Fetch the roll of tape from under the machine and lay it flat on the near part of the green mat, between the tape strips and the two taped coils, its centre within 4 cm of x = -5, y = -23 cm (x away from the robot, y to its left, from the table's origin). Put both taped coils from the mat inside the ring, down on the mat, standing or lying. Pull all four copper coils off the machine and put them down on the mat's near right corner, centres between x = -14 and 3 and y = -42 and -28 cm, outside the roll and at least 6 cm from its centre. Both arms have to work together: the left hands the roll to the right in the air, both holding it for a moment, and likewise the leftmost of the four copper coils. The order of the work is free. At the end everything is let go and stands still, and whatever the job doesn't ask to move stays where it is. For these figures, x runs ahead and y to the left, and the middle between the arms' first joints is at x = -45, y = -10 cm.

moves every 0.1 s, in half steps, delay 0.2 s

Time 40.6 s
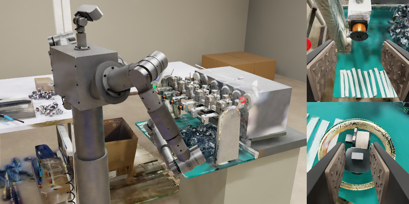C520 R532706612549570551572500431027e523650487 L497650714564571528541499409046e376651680

hold
hold
hold
hold
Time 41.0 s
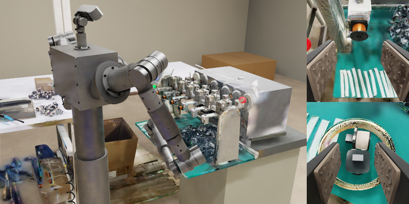C520 R532706613549570552572500431034e523650487 L497650714564571528541499409046e376651680

R498488500
R500476500
R500472500
R500476500
R498476500500500500512
R496474500500500500512
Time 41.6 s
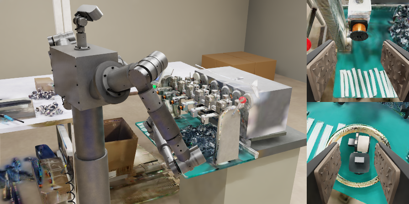C520 R531702612549570552572501430034e523650487 L497650714564571528541499409046e376651680

R496472498
R496472498
R498484500
hold
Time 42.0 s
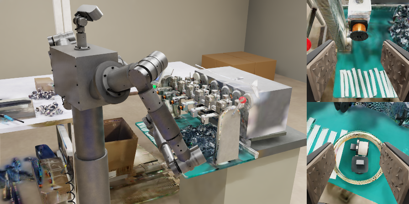C520 R530697612549570552572501430046e523650487 L497650714564571528541499409046e376651680

hold
hold
L508506503
L515512507
L517516508
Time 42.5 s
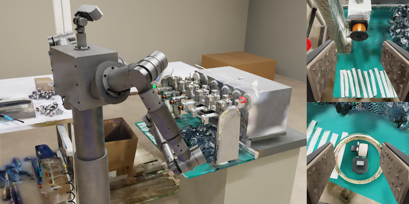C520 R530695612549570552572501430046e523650487 L497650714564571528541499409046e376651680

L517516508
L518514506
L517514508
L517516508
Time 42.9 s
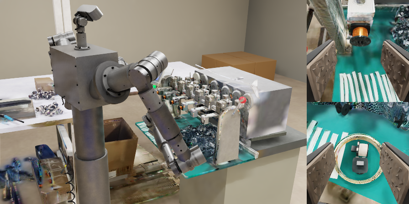C520 R530695612549570552572501430046e523650487 L500653715564571529541500409046e378651681

L516514505
L510508503
L506506503
L506506503
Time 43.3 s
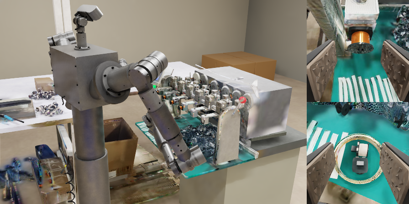C520 R530695612549570552572501430046e523650487 L504656717564571529541500409046e379651681

L504504502500500500460
L500500500500500498460
L500500500500500498473
L500500500500500500477
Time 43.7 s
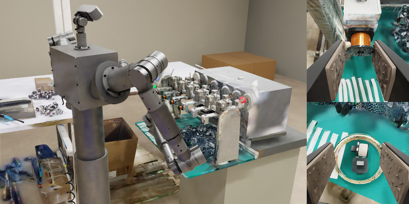C520 R530695612549570552572501430046e523650487 L504657717565571528541499409025e379651681

L500500500500500500477
L500500500500500500477
L494500497
L488500495
L487500493
L488502495
